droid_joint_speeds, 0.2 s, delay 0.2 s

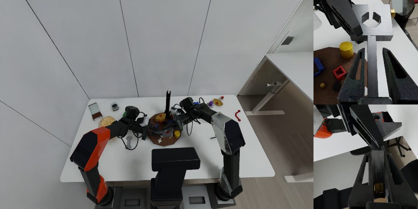R joints 26 116 -92 42 73 33, 270 -23 170, -33 91 -26, -8 -30 -95, 14. L joints -29 107 -65 -2 -68 39, 254 13 160, -21 -95 -23, -98 21 3, 21. Camera -75 21 831, 62 0 -79, -3 -100 -2

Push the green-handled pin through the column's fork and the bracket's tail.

[0.00, 0.00, 0.00, 0.00, 0.00, 0.00, 1.00, 0.14, -0.01, -0.13, 0.43, -0.11, 0.31, 0.76]
